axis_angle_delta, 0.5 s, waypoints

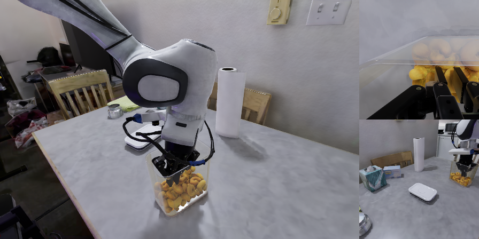R 516 -163 68, -17 13 -98, 95 -23 -20, 16. Camera 289 -425 440, 63 61 -48, 68 -73 -5

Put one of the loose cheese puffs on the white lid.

position: 0.1 0.0 -0.2; rotation: -0.63 0.44 -0.64 0.2; gripper: 1.6
